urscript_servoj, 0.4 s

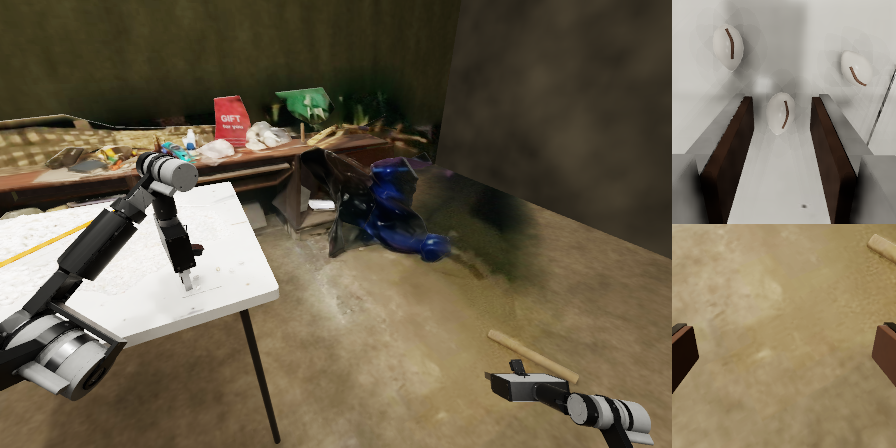R joints 111 -77 -87 -77 18 52 -9, 700 -457 -291, 73 2 -69, 3 -100 -1, 74. L joints -150 -90 120 -69 -30 122 20, 722 370 13, 0 0 -100, -80 -60 0, 23. Torso joints 372. Base. Camera 125 0 517, 87 1 -49, 2 -100 0
servoj([1.9381, -1.3517, -1.5190, -1.3370, 0.3103, 0.9144, -0.1570]) # right
rq_move(0) # right
servoj([-2.6170, -1.5677, 2.0882, -1.2090, -0.5300, 2.1266, 0.3552]) # left
rq_move(174) # left
set_torso([0.372])
set_base([0.000, 0.000, 0.0000])

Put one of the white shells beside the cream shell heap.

servoj([-2.6188, -1.5678, 2.0882, -1.2060, -0.5304, 2.1257, 0.3552]) # left
rq_move(223) # left
set_base([0.000, 0.000, 0.0004])
